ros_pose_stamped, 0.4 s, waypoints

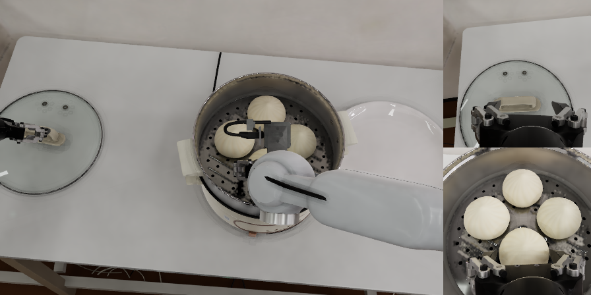R 531 -88 157, 46 6 -88, 10 -99 -1, 89. L 582 437 118, 53 -9 -84, -14 -99 2, 90. Camera 111 -53 1089, 44 6 -90, 13 -99 0
right_pose: {position: {x: 0.5314, y: -0.0884, z: 0.1575}, orientation: {x: -0.969, y: -0.048, z: -0.240, w: 0.017}}
right_gripper: {position: 0.0890}
left_pose: {position: {x: 0.5817, y: 0.4368, z: 0.1178}, orientation: {x: 0.958, y: -0.063, z: 0.278, w: 0.031}}
left_gripper: {position: 0.0902}

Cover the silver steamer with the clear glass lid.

right_pose: {position: {x: 0.5304, y: -0.0896, z: 0.1568}, orientation: {x: -0.970, y: -0.049, z: -0.239, w: 0.016}}
right_gripper: {position: 0.0899}
left_pose: {position: {x: 0.5776, y: 0.4534, z: 0.1171}, orientation: {x: 0.960, y: -0.055, z: 0.274, w: 0.017}}
